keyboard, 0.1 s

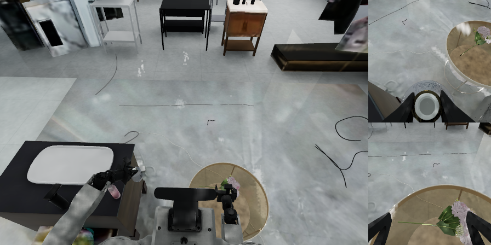R 249 1174 496, 1 35 94, 100 2 -2, 89. L -284 1021 530, 58 58 57, 71 -2 -70, 30. Camera 1464, 0 75 66, 100 0 0

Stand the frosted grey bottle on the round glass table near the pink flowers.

L> d23 f10 s5 e1 x30
